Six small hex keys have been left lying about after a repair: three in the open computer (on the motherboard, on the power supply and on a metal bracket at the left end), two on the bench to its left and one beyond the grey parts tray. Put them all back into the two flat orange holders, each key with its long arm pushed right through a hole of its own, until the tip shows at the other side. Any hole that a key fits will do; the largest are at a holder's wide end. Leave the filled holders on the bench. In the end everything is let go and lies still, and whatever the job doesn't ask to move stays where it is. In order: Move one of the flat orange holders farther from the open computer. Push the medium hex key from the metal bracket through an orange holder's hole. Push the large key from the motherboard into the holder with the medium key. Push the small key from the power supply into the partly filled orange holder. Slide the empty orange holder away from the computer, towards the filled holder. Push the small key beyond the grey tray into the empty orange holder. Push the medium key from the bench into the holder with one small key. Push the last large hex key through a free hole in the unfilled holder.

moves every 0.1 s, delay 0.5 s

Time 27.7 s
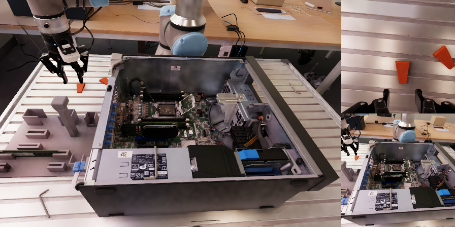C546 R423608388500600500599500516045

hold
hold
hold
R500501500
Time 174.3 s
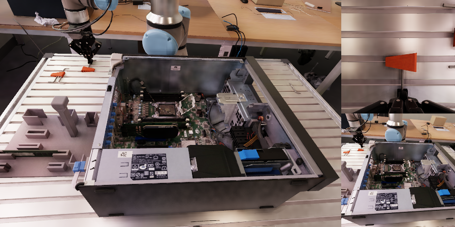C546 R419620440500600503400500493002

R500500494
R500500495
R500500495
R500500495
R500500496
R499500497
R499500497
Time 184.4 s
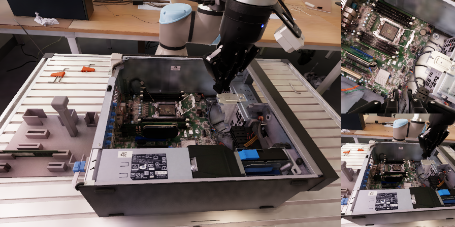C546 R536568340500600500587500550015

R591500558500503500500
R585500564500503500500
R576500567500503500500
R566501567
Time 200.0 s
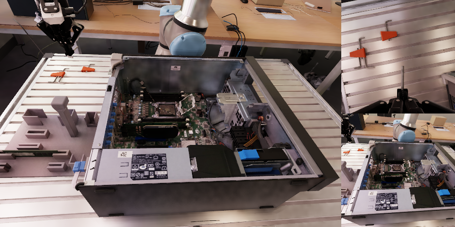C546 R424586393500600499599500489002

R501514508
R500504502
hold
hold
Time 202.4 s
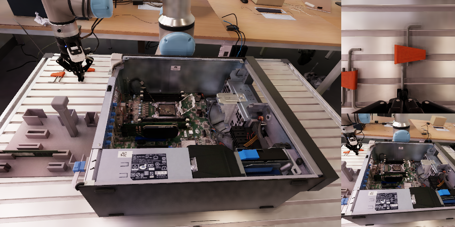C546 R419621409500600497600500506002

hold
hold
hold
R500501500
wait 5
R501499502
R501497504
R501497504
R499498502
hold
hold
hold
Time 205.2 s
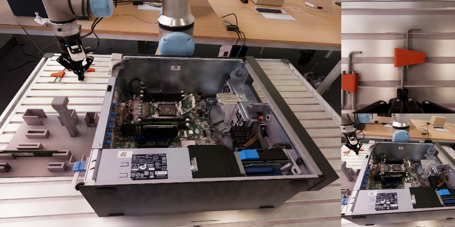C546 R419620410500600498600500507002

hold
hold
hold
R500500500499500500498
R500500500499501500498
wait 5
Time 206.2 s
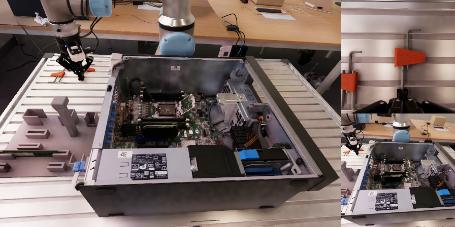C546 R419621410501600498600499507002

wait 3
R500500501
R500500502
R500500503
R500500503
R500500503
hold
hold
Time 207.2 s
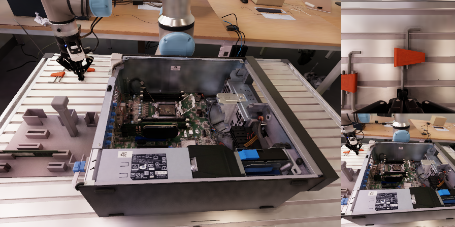C546 R419620410501600498600499506002

hold
hold
hold
R499500503
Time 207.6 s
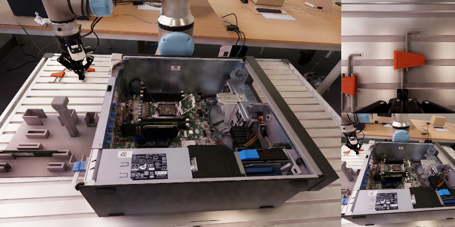C546 R419620411501600498600499506002

R499500505
R499500507
R500500506
R500500506
R500500505
R499500504
R499500504
R499500504
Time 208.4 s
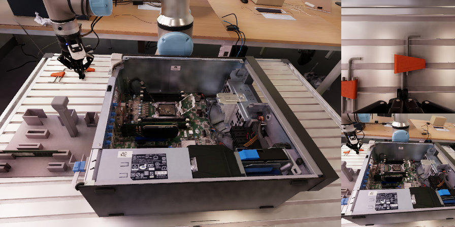C546 R419620413501600498600499506002

R500500504
R500500503
R500500503
R500500503
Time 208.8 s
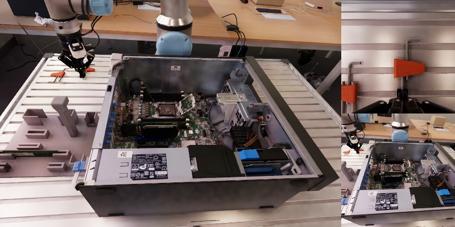C546 R419620414501600498600499506002

R500500503
R500500503
R499500503
R500500503
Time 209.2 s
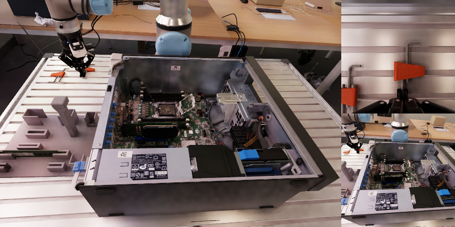C546 R419620415501600498600499506002

R500500503
R500500503
R499500504
R500500503
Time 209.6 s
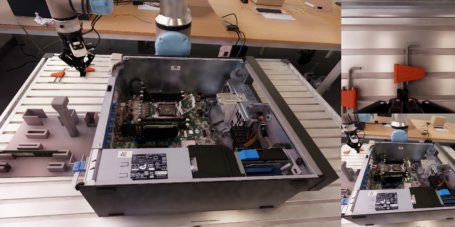C546 R419620416501600498600499506002

hold
hold
hold
hold
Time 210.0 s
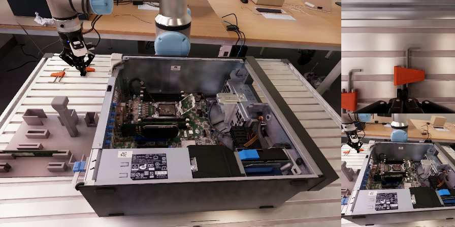C546 R419620417501600498600499506002

R500500500500500500514
R500500500500500500513
R500500500500500500513
hold
hold
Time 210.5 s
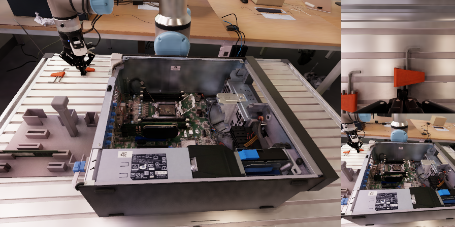C546 R419620418501600498600499506002

hold
hold
hold
hold
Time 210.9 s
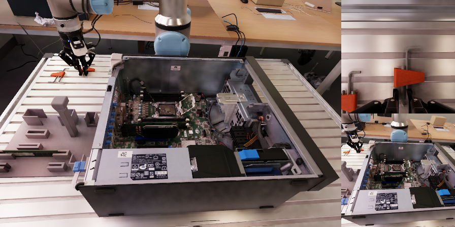C546 R419620418501600498600499506015

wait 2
R500493500
R499486500
R502480493500495500500
R504480486500490500500
R507481481500486500500
R506481481500486501500
R506481481500486501500
R506480480500486501500
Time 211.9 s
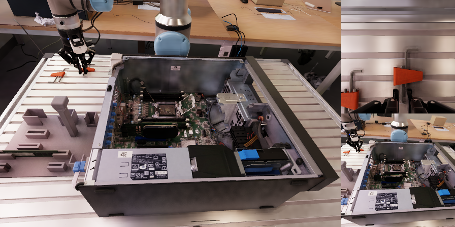C546 R419618418501600498600499507015

R506481481500487500500
R507481480500487500500
R507481481501486500500
R507480480501486501500
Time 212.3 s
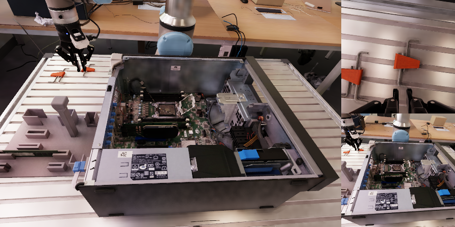C546 R422610411501600498597499524015

R506480481500486501500
R506481480500486500500
R506481480500486500500
R507481480500486500500
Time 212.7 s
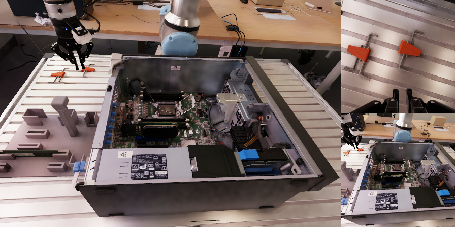C546 R424604405501600498592499538015

R507480481500487501500
R507481480500486500500
R507481480500486500500
R507481480500486500500
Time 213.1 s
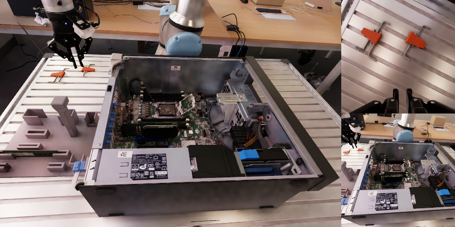C546 R426598398501600499584499554015

R507480480500486501500
R507480480500486501500
R507481481500486500500
R507481481500487500500
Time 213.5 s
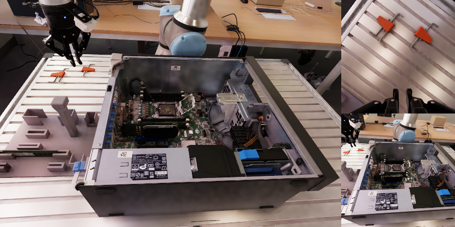C546 R429591391501600500574500567015

R507481480500486500500
R507481480500486500500
R507480480500486500500
R507481481500487500500
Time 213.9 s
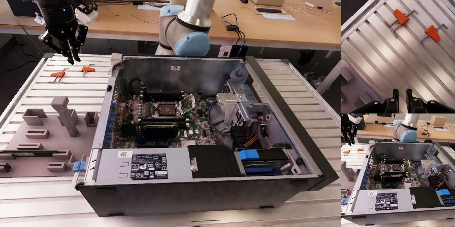C546 R431584384501600500561500579015

R507481480500486500500
R507482481500486500500
R504488487500491500500
R502495494500496500500
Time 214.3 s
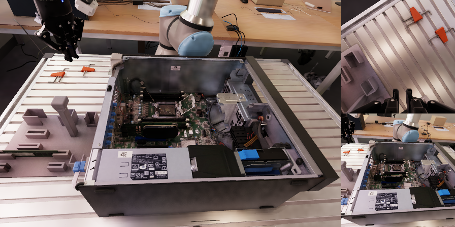C546 R434577377501600500547500588015

hold
hold
hold
R502500497500498500500
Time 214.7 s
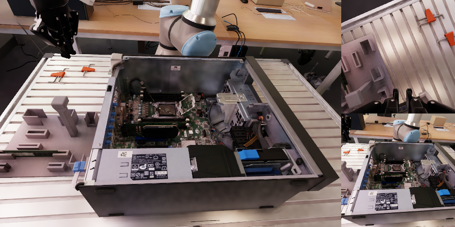C546 R436571371500600500532500595015

R509499489500493500500
R519499477500484500500
R531499464500475500500
R543499454500466500500
R556499447500459501500
R568498443500453501500
R582499443500449500500
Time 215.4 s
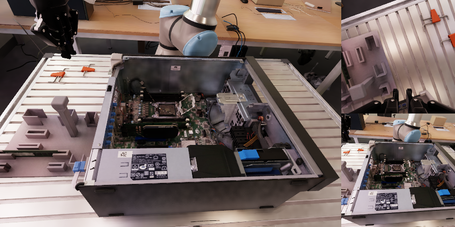C546 R438570368500600500525500597015

R594498445500445500500
R607500450500442500500
R617500458500439500500
R624500469500438500500
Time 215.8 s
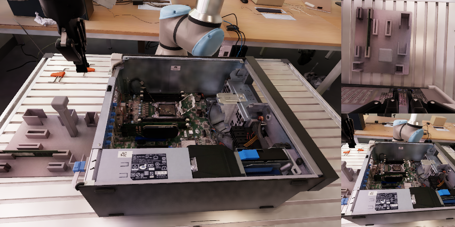C546 R454570351500600500482500598015

R628500481500438500500
R629501493500440500500
R627501504500442500500
R621501516500445500500
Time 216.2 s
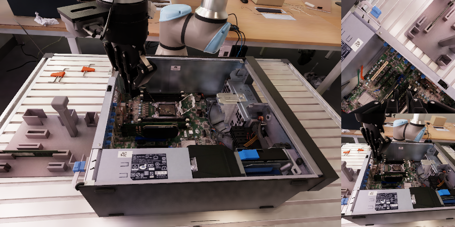C546 R489569332500600500423500564015

R612501524500449500500
R600502530500455500500
R585502531500461500500
R568502530500468500500
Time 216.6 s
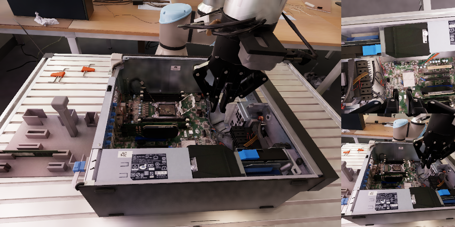C546 R534570325500600500400500493015

R550501524500476500500
R531500515500485500500
R513500506500494500500
R503500501
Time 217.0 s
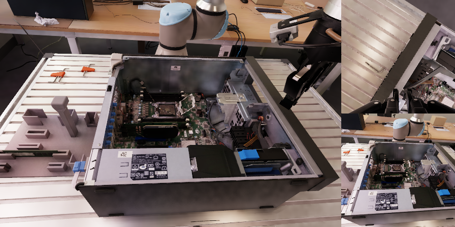C546 R573570333500600500423500436015

hold
hold
hold
R501511500501495504500
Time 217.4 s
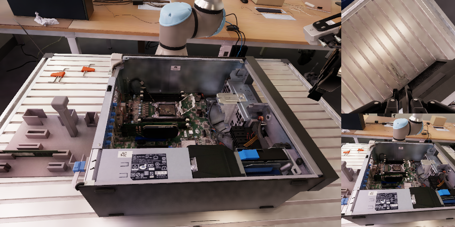C546 R590570341500600500444500417015

R505536501503484513500
R510565502507469523500
R514582505509459530500
R513578506510459530500
R510556506507470522500
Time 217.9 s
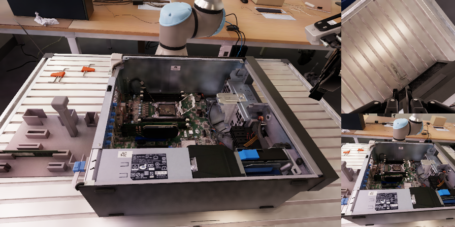C546 R591571341500600500444500417015

R505527503504486511500
R502507501501496502500
hold
hold
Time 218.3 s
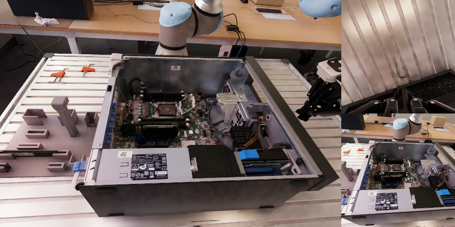C546 R594593342471596503479497402015

hold
hold
R494517499
R482548499500501501500
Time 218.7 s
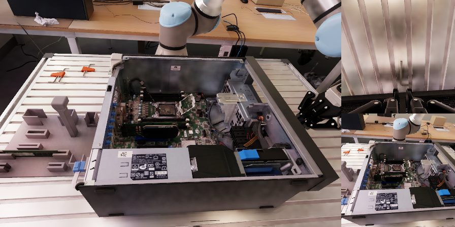C546 R596603343458591501498500400015

R476561500
R483541501
R494513500
hold
hold
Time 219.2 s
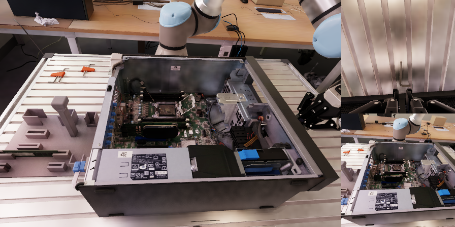C546 R595606343458591500499500400015

hold
R499502500
R499503500
R499503500
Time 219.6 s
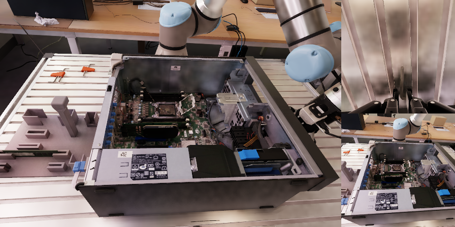C546 R590619343457590501498500400015

R498503500
R498503501
R498503501
R499502501
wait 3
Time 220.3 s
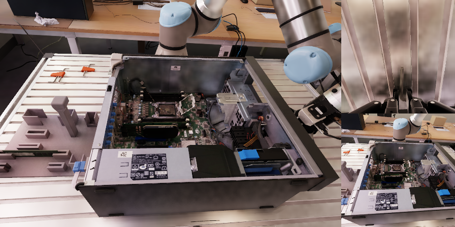C546 R589620343457590501498500400015

hold
R500501500
hold
hold
hold
hold
hold
R500501500
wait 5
R500501500
hold
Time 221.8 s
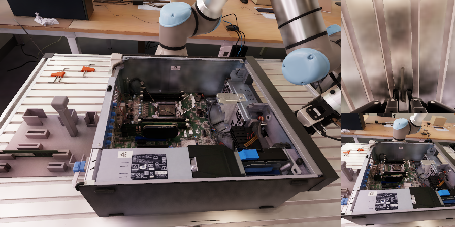C546 R589621343457590501498500400015

hold
hold
hold
hold
R500501500
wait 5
R500499500
R500497500
R500498500
R500499500
hold
hold
R501499499500500500485
R501499499500500500485
R501500499500500500486
R500500500
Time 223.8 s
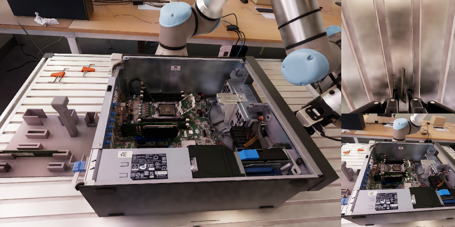C546 R589621343457590501498500400015

hold
hold
hold
hold
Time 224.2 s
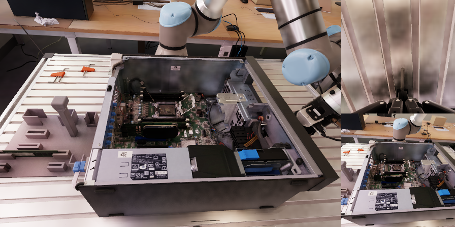C546 R589621343457590501498500400003

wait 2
R510480500
R519461500
R520447499499501493498
R510450499499502487498
R503452499499503482498
R502453498499503482498
R503453498499503482498
R502452498499503482498
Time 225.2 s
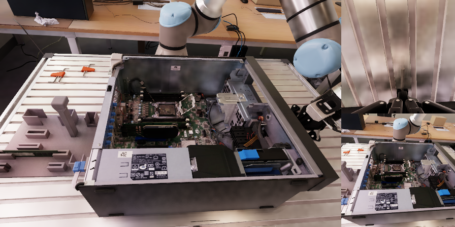C546 R593613343457590501498500400003

R502452499499503482498
R502453500499503482498
R489454491499506489498
R476456482500510496498
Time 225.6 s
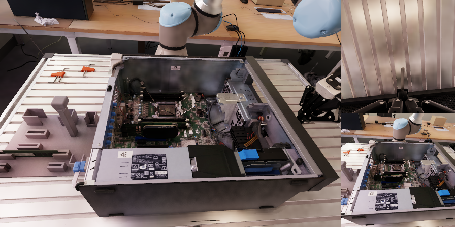C546 R595595343476597501494500400003

R473471480500510500498
R480486486500508500498
R485497492499505500498
R485498492500505500498
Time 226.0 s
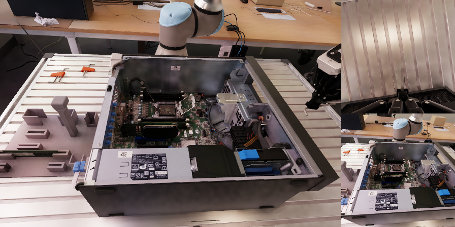C546 R595579342498600500490500400003

R485498492500505500498
R485499492500505500498
R486498492500505500498
R486497493499505500498
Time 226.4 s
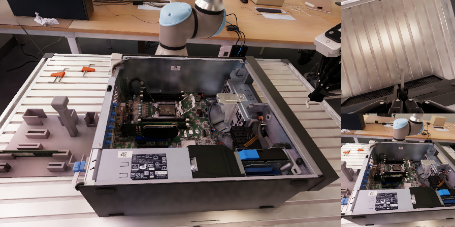C546 R587569337500600500480500402003

R491498495500503500498
R492498496500503500498
R491500496500503500498
R489500494500504500498
